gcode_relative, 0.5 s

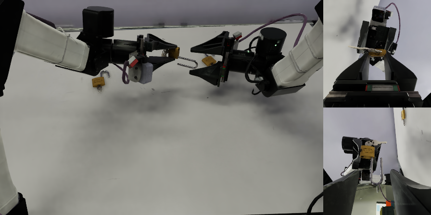R 397 -64 123, 29 96 -3, -21 4 -98, 58. L 410 -2 141, 0 -99 -15, 39 -14 91, 29. Camera -106 24 535, 65 0 -76, -2 -100 -2

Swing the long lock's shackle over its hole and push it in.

T1 G91 G1 X0.2 Y0.3 Z-1.4 A0.0 B0.0 C0.0 S0.0
T2 G91 G1 X-0.1 Y0.5 Z0.0 A0.1 B0.2 C0.0 S12.4
